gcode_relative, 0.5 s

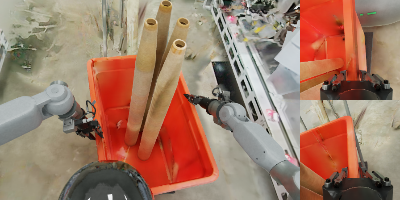R 635 -377 477, 72 31 -61, 10 -93 -35, 29. L 425 40 471, -5 -41 -91, -8 91 -40, 31. Camera -1 -2 1426, 53 -16 -83, -9 -99 14

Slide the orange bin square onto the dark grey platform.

T1 G91 G1 X-1.0 Y-1.2 Z3.3 A0.0 B0.0 C-0.2 S0.0
T2 G91 G1 X1.0 Y0.2 Z0.0 A0.0 B0.0 C0.0 S0.4
